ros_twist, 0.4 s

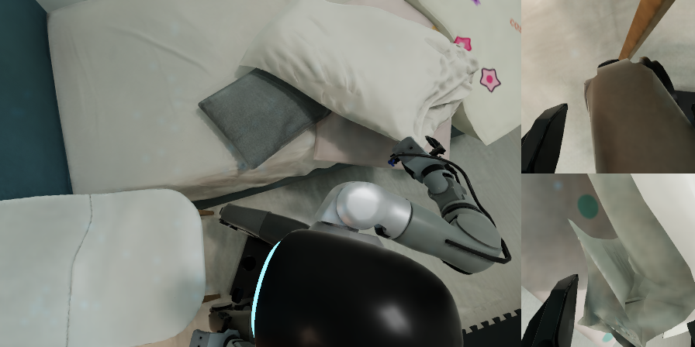R -220 -400 643, 13 -83 -54, -45 -54 71, 61. L 177 222 371, 54 0 -84, 6 -100 4, 78. Camera 105 -31 1261, 8 -29 -95, -96 -27 0

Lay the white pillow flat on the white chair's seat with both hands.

right_twist: {linear: {x: 0.116, y: -0.021, z: 0.091}, angular: {x: 0.16, y: 0.12, z: -0.17}}
right_gripper: {position: 0.020}
left_twist: {linear: {x: 0.000, y: 0.000, z: 0.000}, angular: {x: 0.00, y: 0.00, z: 0.00}}
left_gripper: {position: 0.078}
